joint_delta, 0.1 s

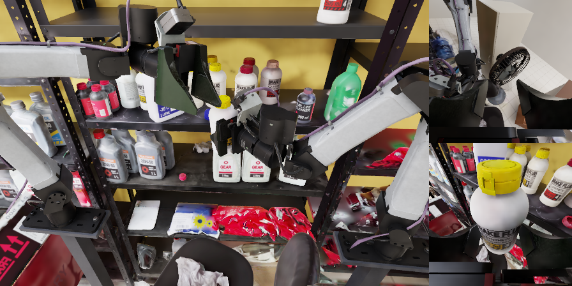R joints 75 92 37 54 34 -3, 203 -4 73, 75 66 -1, 66 -75 6, 74. L joints -61 75 67 2 61 -5, 37 21 244, -54 -84 -5, -83 52 18, 62. Camera -381 -48 460, 80 10 -59, 12 -99 -1

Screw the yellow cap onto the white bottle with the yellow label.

R457477550468530492459 L492482482615449382499
